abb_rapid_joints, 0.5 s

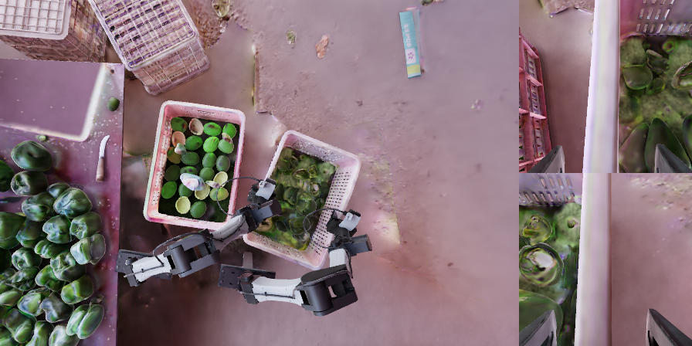R joints -62 133 63 10 -31 -41, 287 -550 275, 66 -14 -74, -22 -98 -1, 58. L joints -57 143 86 2 -30 -36, 362 -212 277, 68 -14 -72, -21 -98 -1, 57. Camera 327 -151 1360, 8 -3 -100, 15 -99 4
T_ROB_R: MoveAbsJ [-61.9,132.7,63.1,10.0,-31.0,-40.9], vmax, fine, tool0;
T_ROB_R: g_MoveTo 57.9;
T_ROB_L: MoveAbsJ [-56.7,143.4,85.5,2.1,-29.7,-35.6], vmax, fine, tool0;
T_ROB_L: g_MoveTo 57.0;

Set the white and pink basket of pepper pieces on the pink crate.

T_ROB_R: MoveAbsJ [-61.2,132.8,63.2,9.9,-29.7,-39.9], vmax, fine, tool0;
T_ROB_R: g_MoveTo 57.3;
T_ROB_L: MoveAbsJ [-55.9,143.5,85.7,2.4,-28.2,-33.8], vmax, fine, tool0;
